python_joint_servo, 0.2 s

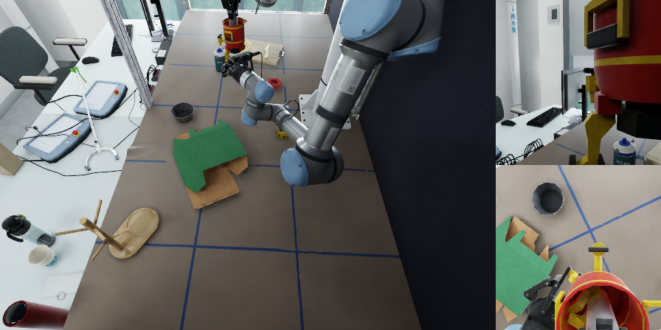R joints 52 -12 96 -139 128 76, 487 4 512, -4 11 -99, -43 -90 -9, 33. L joints -32 -118 -90 -183 -82 -22, 520 52 325, 56 -82 -12, -83 -56 0, 21. Camera 397 1103 1008, 1 -57 -82, -100 -3 1
right.servo_j([0.908, -0.206, 1.677, -2.429, 2.238, 1.324])
right.gripper.move(0.033)
left.servo_j([-0.561, -2.063, -1.567, -3.198, -1.426, -0.390])
left.gripper.move(0.021)

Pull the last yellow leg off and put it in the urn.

right.gripper.move(0.000)
left.servo_j([-0.556, -2.063, -1.554, -3.212, -1.420, -0.385])
left.gripper.move(0.000)
